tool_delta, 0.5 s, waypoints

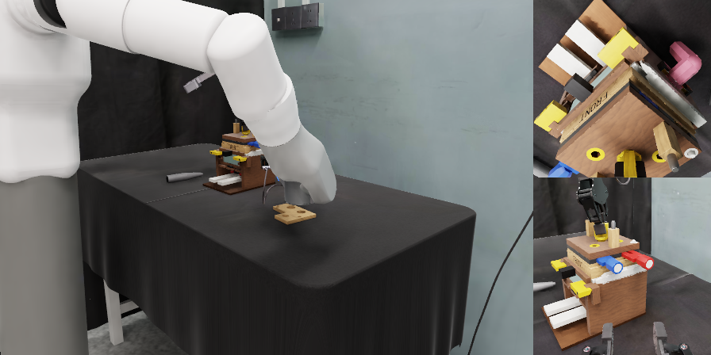R 20 233 1056, -16 2 99, 99 -2 16, 35. L -61 189 1275, 18 98 0, 3 0 100, 9. Camera 360, 0 26 97, 100 1 0

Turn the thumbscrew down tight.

R500500500500500500499 L501502501513500570491
